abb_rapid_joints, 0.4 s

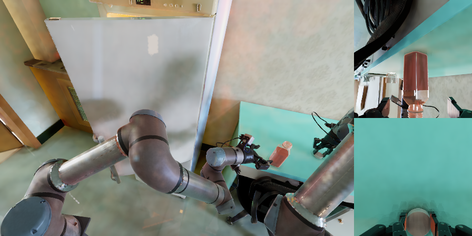R joints 47 -60 101 -131 -90 -200, 540 -763 21, 0 0 -100, -38 -93 0, 39. L joints 17 -29 76 -211 -85 -1, 417 -384 117, 36 -89 -26, 93 37 0, 87. Camera -112 18 773, 74 6 -67, 11 -99 3
T_ROB_R: MoveAbsJ [47.2,-60.0,100.9,-131.5,-89.8,-199.8], vmax, fine, tool0;
T_ROB_R: g_MoveTo 39.2;
T_ROB_L: MoveAbsJ [17.0,-29.2,76.4,-211.4,-84.9,-0.6], vmax, fine, tool0;
T_ROB_L: g_MoveTo 87.1;

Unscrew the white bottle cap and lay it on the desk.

T_ROB_R: MoveAbsJ [47.2,-59.7,101.3,-132.2,-89.8,-200.0], vmax, fine, tool0;
T_ROB_R: g_MoveTo 61.6;
T_ROB_L: MoveAbsJ [16.9,-30.1,77.4,-211.9,-84.9,-0.6], vmax, fine, tool0;
T_ROB_L: g_MoveTo 87.3;
